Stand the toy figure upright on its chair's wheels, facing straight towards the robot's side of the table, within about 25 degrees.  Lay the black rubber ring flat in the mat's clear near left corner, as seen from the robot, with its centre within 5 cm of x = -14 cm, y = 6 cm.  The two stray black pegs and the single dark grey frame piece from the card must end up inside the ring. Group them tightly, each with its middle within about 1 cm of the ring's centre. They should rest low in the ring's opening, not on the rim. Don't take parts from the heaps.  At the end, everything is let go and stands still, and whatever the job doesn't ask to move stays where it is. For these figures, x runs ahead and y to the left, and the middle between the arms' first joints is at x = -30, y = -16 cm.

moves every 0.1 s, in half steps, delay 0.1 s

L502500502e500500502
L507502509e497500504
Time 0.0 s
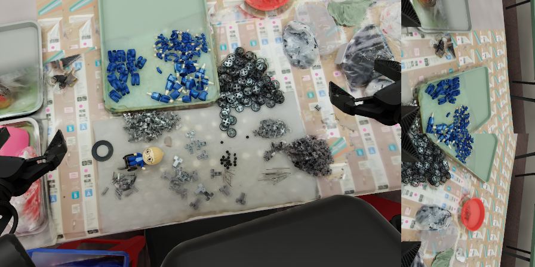C577 R580653322466559573590498544108e598641200 L415654291506557582600500493108e445644175

L513506518503502496500e493502509
L522508528503506494500e488502512
L525512536501506494500e483504520
L534512544501506492500e480504523
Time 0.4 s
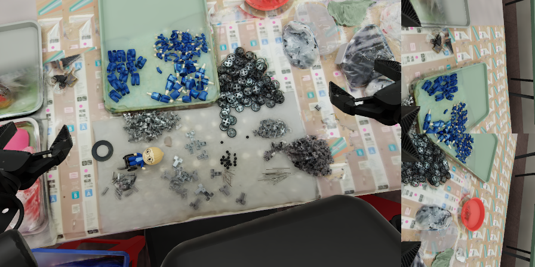C577 R580653322466559573590498544108e598641200 L418656295509556582600497491108e444644176

L541516549501506492500e480504525
L547518550501506492500e478502527
L554520553500508490500e475502530
L557522551500508490500e472500534
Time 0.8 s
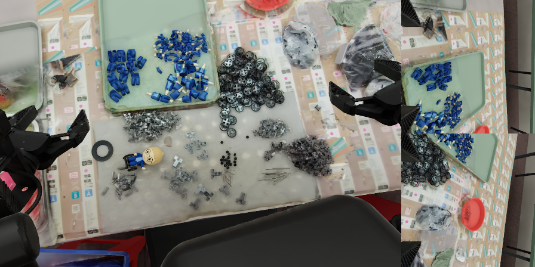C577 R580653322466559573590498544108e598641200 L427659305516555582599491487108e440645182

L561524550498508489500e470500536
L564528545494506489500e468498537
L564530541492506489500e467496541
L561534534489506490500e467494541
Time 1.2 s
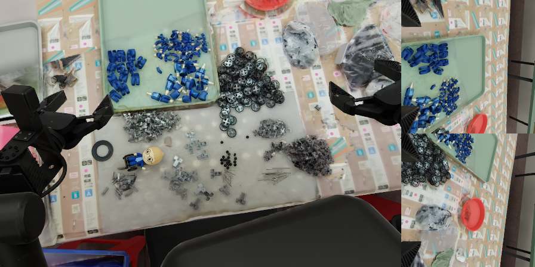C577 R580653322466559573590498544108e598641200 L440664315524556580597483483108e434644189

L558538527487504492500e465492541
L556540519485504494500e465488541
L549544510481504495500e465486541
L540546500478502497500e465484543
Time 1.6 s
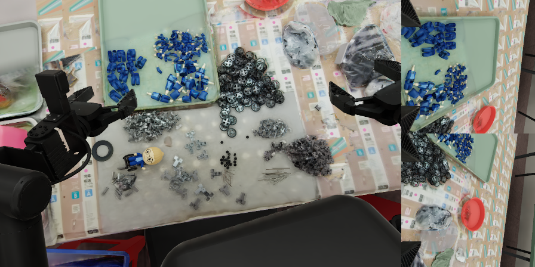C577 R580653322466559573590498544108e598641200 L452672319529562573595475483108e427643196

L530550493476500500500e465482539
L519552485473498502500e465480539
L509550479471496504500e466478537
L498550471471496506500e468476535
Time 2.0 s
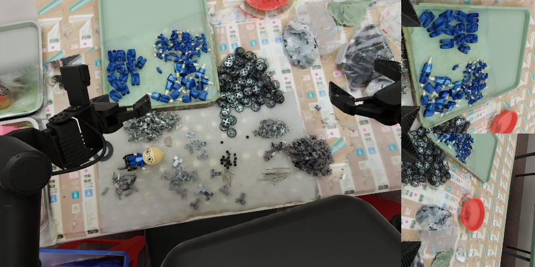C577 R580653322466559573590498544108e598641200 L458683316529574561595472489108e420639204

L487546466470496507500e469476532
L476544462470494509500e471476530
L466540460470494511500e471474528
L459536455468494511500e472474526
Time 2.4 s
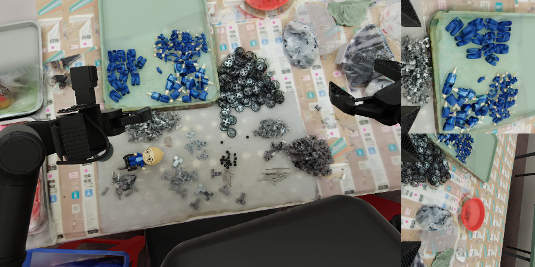C577 R580653322466559573590498544108e598641200 L455692308523587544597475499108e414634210

L452530456470492511500e474474524
L448524455472492514500e477474519
L448518455473492514500e479476517
L446514459474494512500e479476515
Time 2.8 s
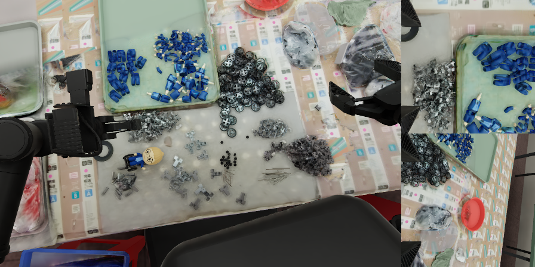C577 R580653322466559573590498544108e598641200 L446697298513596524598485509108e409629214

L447510461476494512500e481478515
L449506466480494511500e484480510
L456502469482494509500e487482506
L460500473484494510500e489484506
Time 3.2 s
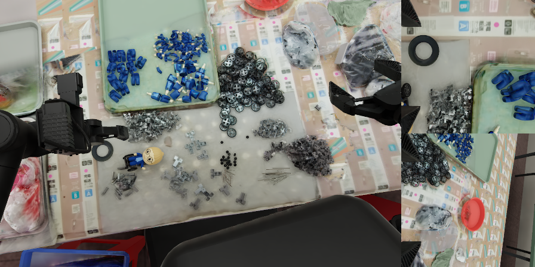C577 R580653322466559573590498544108e598641200 L436699290505600509599494515108e405625217

L469500479489496506500e491488505
L476500484491498505500e493492503
L485500492493498503500e495494503
L494500497e498498502
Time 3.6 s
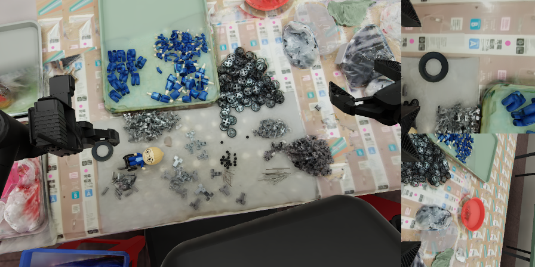C577 R580653322466559573590498544108e598641200 L430699286500600501598500518108e404623218

hold
hold
hold
hold
L498504500500500500466
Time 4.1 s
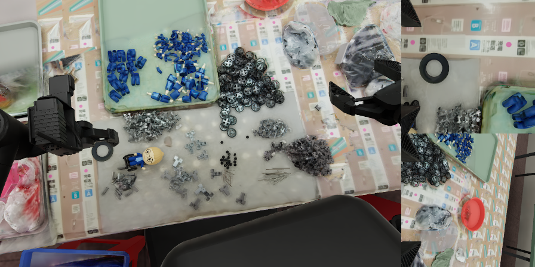C577 R580653322466559573590498544108e598641200 L430699286500600500598500518108e404623218

L500510500500500500466
L502512500500500500471
L504512501500500500487e485480506
L504512501e481474507
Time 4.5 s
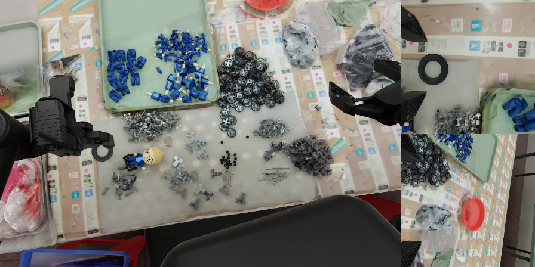C577 R580653322466559573590498544108e598641200 L430701286500600500598500519076e404623218

L496510501
L502512500
L502512500
L504510501e493490503
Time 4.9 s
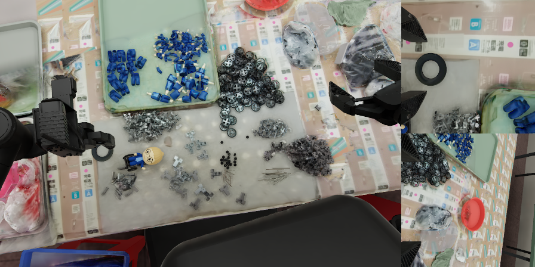C577 R580653322466559573590498544108e598641200 L429703286499600500598501519075e402620219

L504510499e493488505
L498510502
L502512502
L502512500
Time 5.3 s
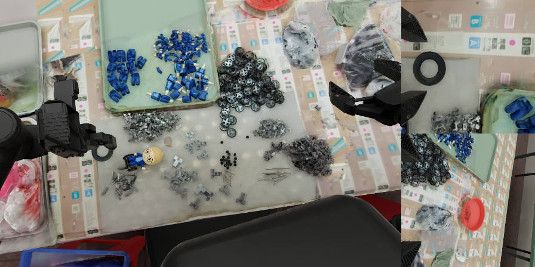C577 R580653322466559573590498544108e598641200 L430706286499600500598501519075e401619220

L504512501
L504512499
L506512499
L504514499
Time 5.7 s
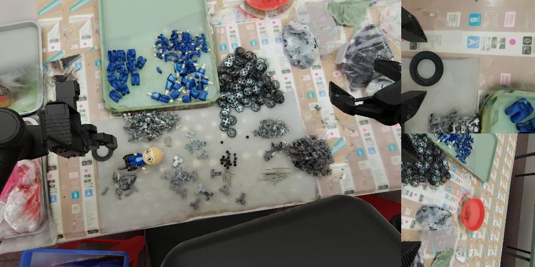C577 R580653322466559573590498544108e598641200 L430707286499600500598501519075e402620220

L504514499e497496504
L504514499e497496504
L500512500
L500512502
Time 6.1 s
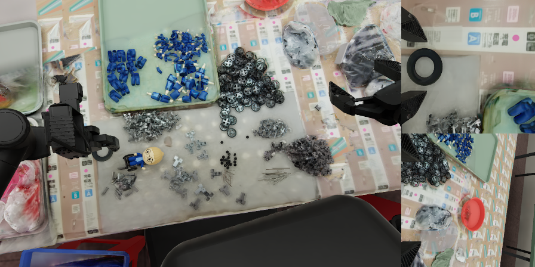C577 R580653322466559573590498544108e598641200 L430710286500600500598500518075e402620221

L504512501
L504514501
L504510501
L504508499
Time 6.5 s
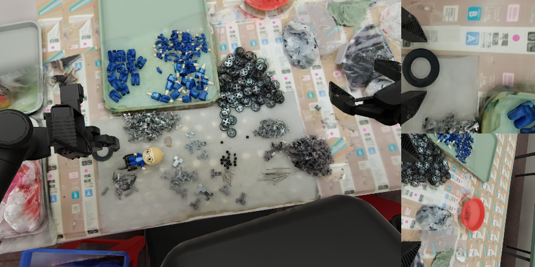C577 R580653322466559573590498544108e598641200 L430712286499600500598501519075e403620221

L504508499
L504510499
L504510499
L504510499
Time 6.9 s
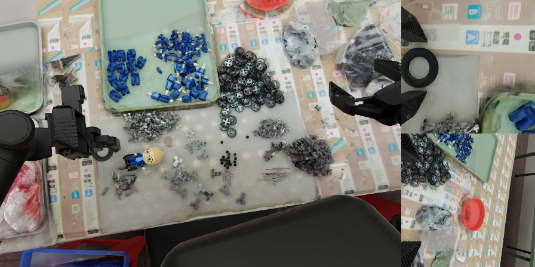C577 R580653322466559573590498544108e598641200 L430713286499600500598501519075e403621221

L500500500
L500500500
hold
hold
L502498500500500500488
